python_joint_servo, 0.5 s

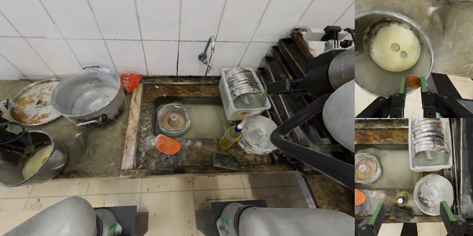R joints -3 -63 -8 -160 -3 126 -6, 351 -337 541, 49 1 -87, 2 -100 0, 91. L joints 34 -29 8 -160 5 131 27, 266 510 341, 1 -1 -100, 22 -98 1, 27. Camera 73 1 864, 51 -6 -86, -4 -100 5
right.servo_j([-0.044, -1.103, -0.143, -2.789, -0.060, 2.204, -0.099])
right.gripper.move(0.091)
left.servo_j([0.589, -0.512, 0.142, -2.787, 0.079, 2.281, 0.473])
left.gripper.move(0.027)

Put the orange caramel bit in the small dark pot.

left.servo_j([0.653, -0.336, 0.234, -2.766, 0.112, 2.434, 0.529])
